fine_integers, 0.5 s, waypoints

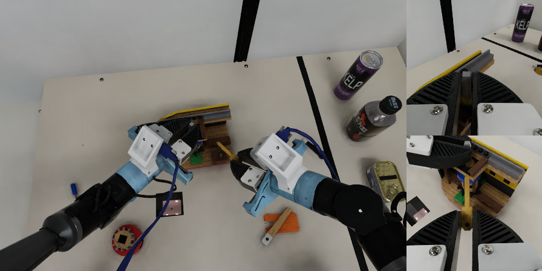R 286 -133 156, 56 53 -64, 69 -73 0, 12. L 376 -37 144, 66 -70 -25, -73 -69 1, 12. Camera 121 -39 710, 38 -4 -92, -11 -99 0
28594,-13316,15607,-24103,-9577,-11315,1234,37630,-3717,14446,19839,-8489,15349,1173

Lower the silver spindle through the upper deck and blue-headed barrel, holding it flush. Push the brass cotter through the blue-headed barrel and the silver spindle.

27741,-13101,14574,-24393,-9692,-10913,0,37605,-3704,14702,19782,-8482,15412,0
